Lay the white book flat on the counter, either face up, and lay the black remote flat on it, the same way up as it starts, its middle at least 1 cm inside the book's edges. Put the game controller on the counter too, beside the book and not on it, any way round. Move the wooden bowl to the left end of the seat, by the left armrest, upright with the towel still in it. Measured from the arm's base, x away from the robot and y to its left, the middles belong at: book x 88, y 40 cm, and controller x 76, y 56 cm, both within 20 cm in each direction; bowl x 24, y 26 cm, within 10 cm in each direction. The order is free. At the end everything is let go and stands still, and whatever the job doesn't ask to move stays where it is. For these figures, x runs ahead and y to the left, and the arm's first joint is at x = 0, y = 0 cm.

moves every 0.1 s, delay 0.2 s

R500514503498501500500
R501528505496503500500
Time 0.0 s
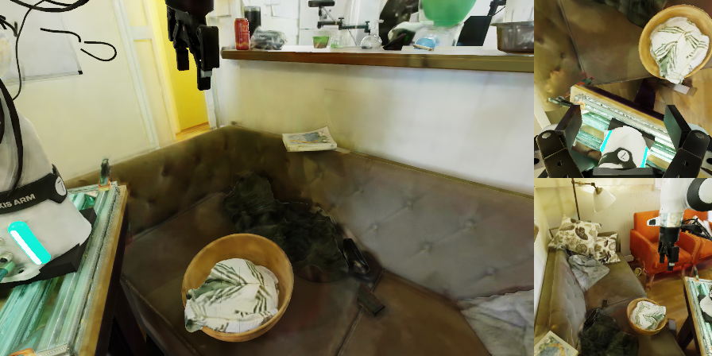C528 R463518380482596522558528424083e366423327

R502553510493505500500
R502572514490508500500
R502586517488509501500
R501592519487510501500
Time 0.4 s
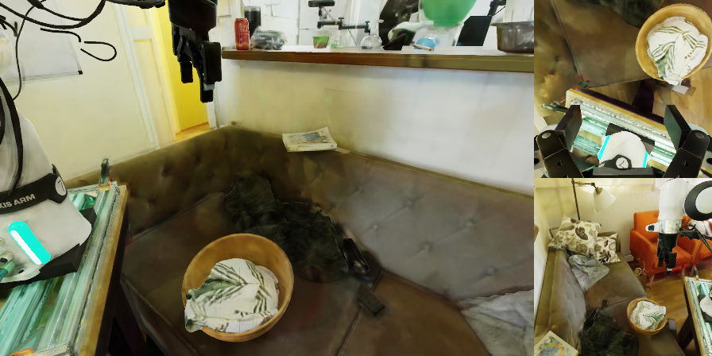C528 R464529382484597518556524421083e372421330

R503594521487511500500
R505594522487511499500
R506595524487512498500
R507595524487512497500
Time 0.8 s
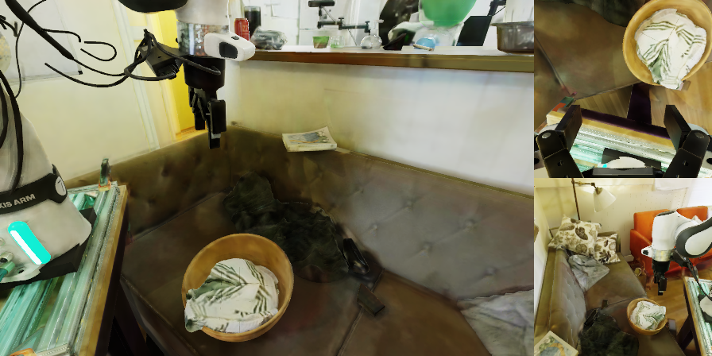C528 R464553386487599509549514414083e387417340

R508597525487513496493
R510597527487513494493
R512598528487513493491
R513598528487513492500
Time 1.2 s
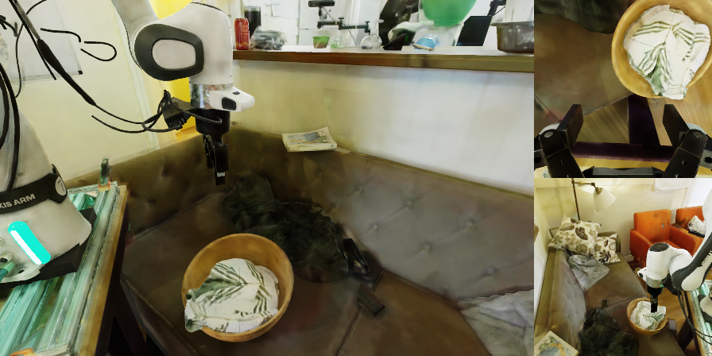C528 R465579392493600497539500408078e412420358

R515591523488512492494
R517583520488511492500
R517565515490508492500
R517550511492507493500
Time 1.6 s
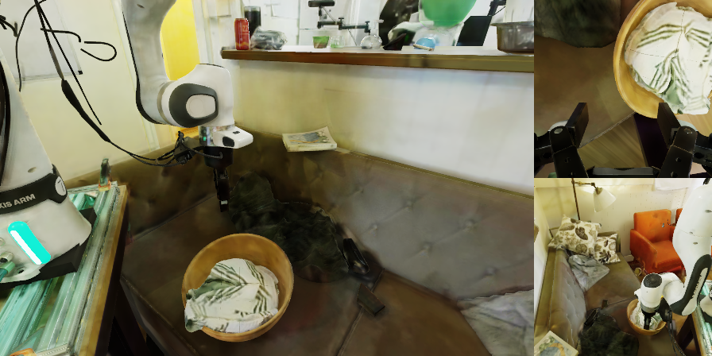C528 R465604399499599487527487405070e431436381

R515530507495505495500
R512515503497503497500
R510505501499502498500
R508500500
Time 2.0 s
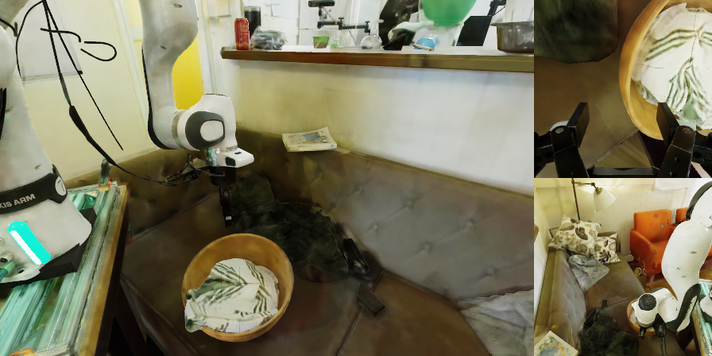C528 R467619403503598479521479405069e433450397

R506499500
R505499500
R503499500
hold
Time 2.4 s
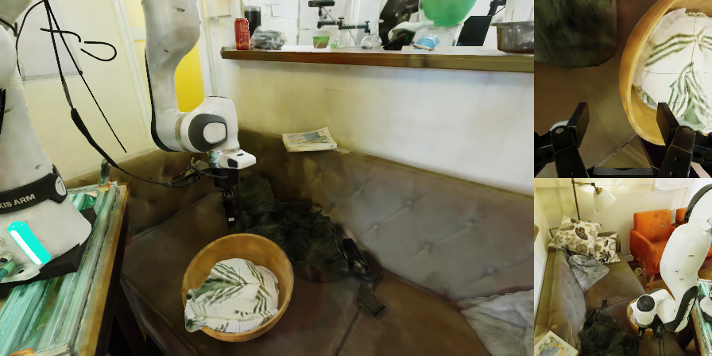C528 R469620403504598479521478405069e433452399

hold
hold
hold
hold
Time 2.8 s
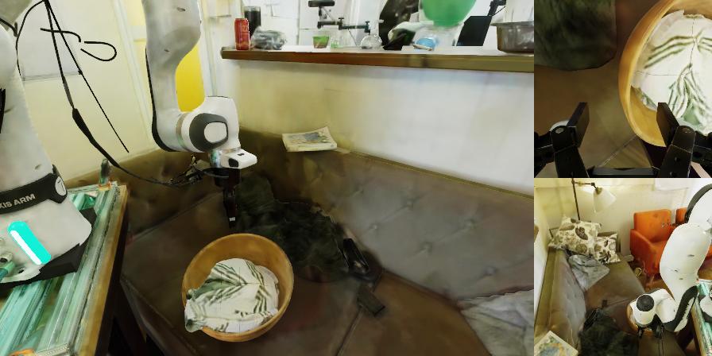C528 R469620403504598479519478404069e433452399

hold
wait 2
R500512496500500500494
R501524494500500500494
R502538491500500500487
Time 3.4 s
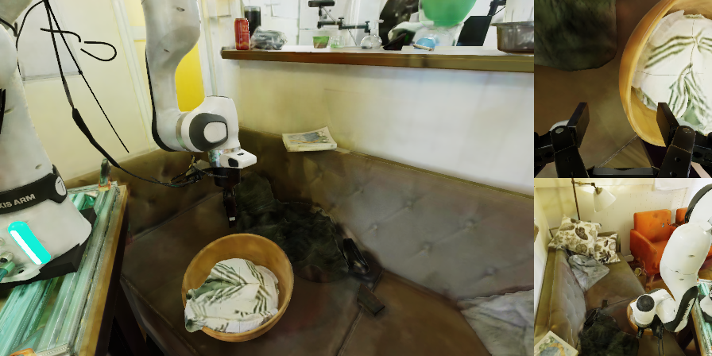C528 R469620403504598478519478404068e434453399

R504549491500500499492
R505547492501500500490
R505543495
R504529499502500500460
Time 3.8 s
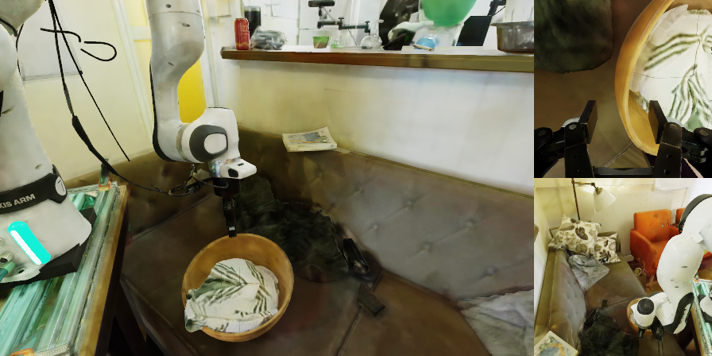C528 R469628400504597477519477405054e435459402

R503517503502501500460
R501508506502501500460
R500503507503501500460
R499501506503500501468
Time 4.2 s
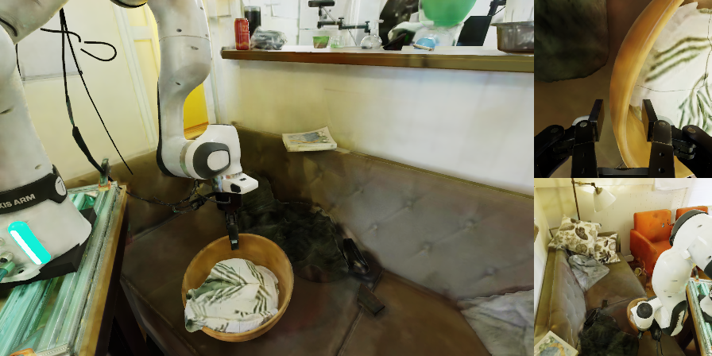C528 R470636398505597476519476405031e438468405

R497501504502500501477
R498501501501501501485
R499500500501500501485
R499500499501500501485
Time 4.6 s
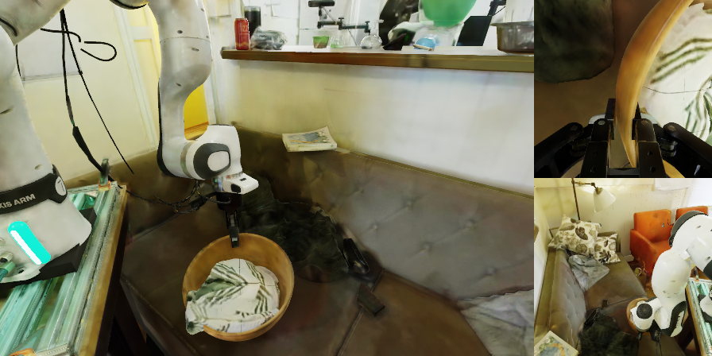C528 R470637399505597478519477405015e439468405

hold
hold
R499500498
R498500498
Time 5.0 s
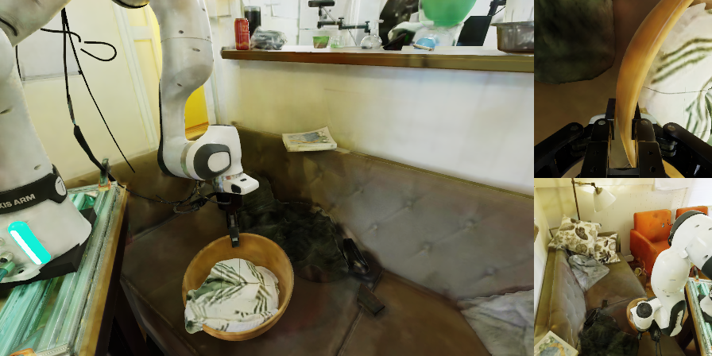C528 R470637399504598479518478404014e440468405

R498487498
R498474498
R498464499
R499456500
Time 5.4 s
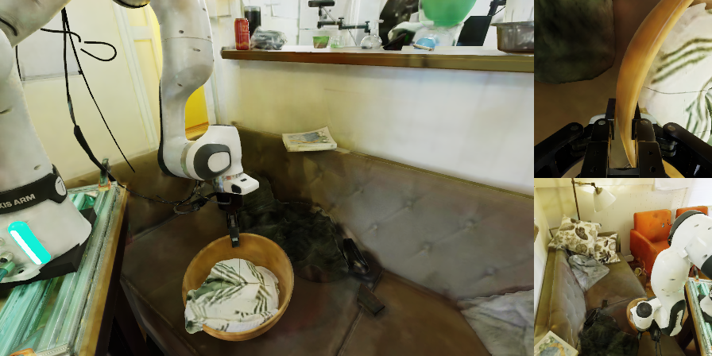C528 R470637399504598479519478404014e440467404

R500459500
R501466498
R501474497
R502481495
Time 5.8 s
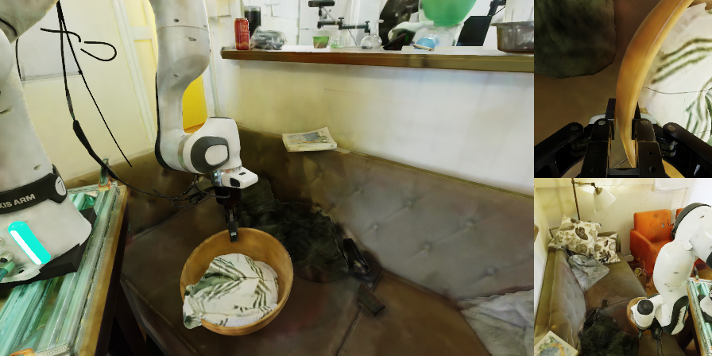C528 R470631400504598480519480404014e439463402

R502484496
R503485496
R503485498
R502488499
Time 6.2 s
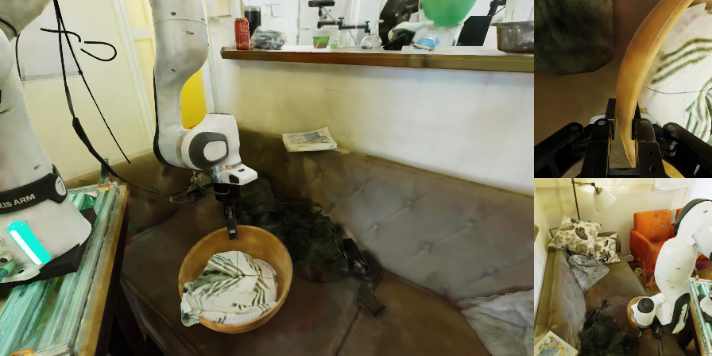C528 R470629399503598479519479404014e438459401

R500492501
R499497501
hold
R500503500
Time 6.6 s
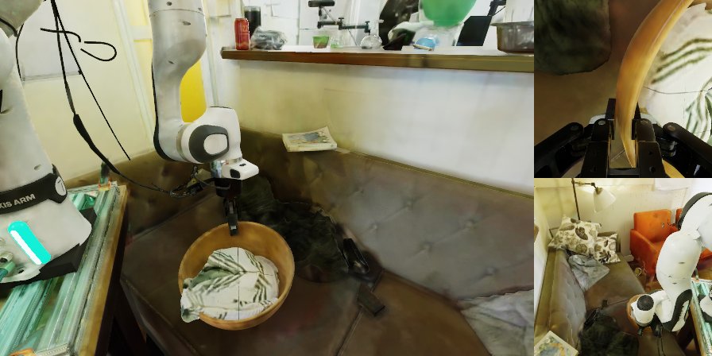C528 R470625399504598479519479404014e437457400

R501504499
R502504499
R502504500
R502504500
R501504501
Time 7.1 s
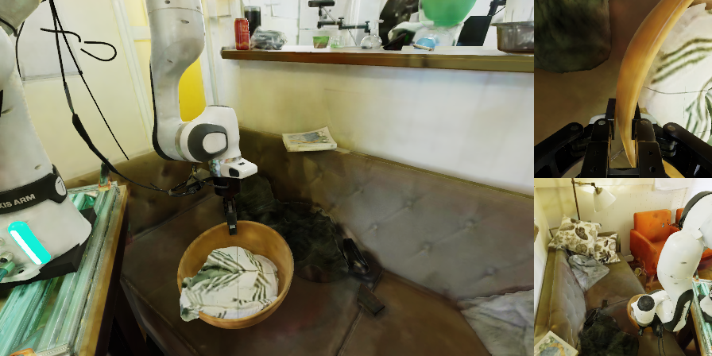C528 R470625399504598479520478404014e436456400

R501504501
R501503501
R502503502
R502502502
R502502502
R501501502
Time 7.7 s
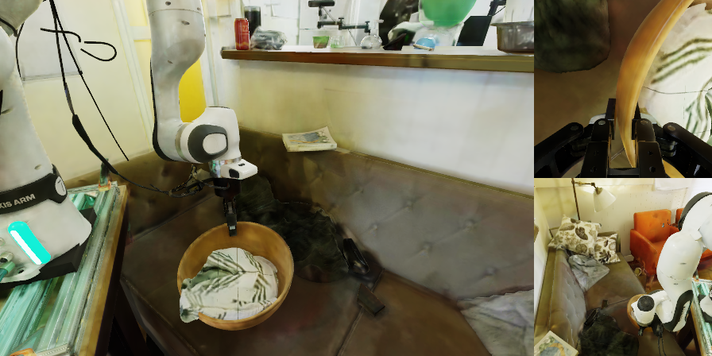C528 R470625399504598478520478404014e436457400

hold
hold
hold
hold
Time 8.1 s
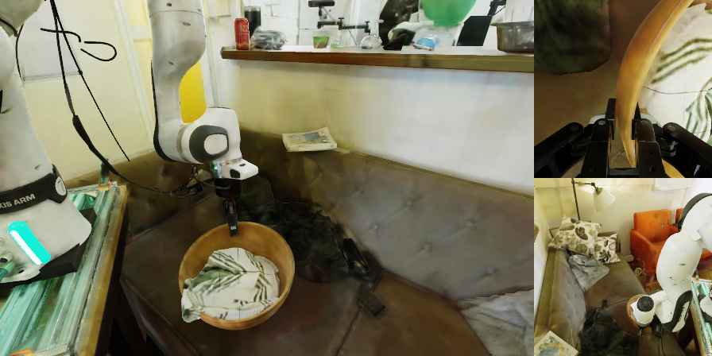C528 R470626399504598478520478404014e436457401

R491499510
R483498521
R469496537
R458495551
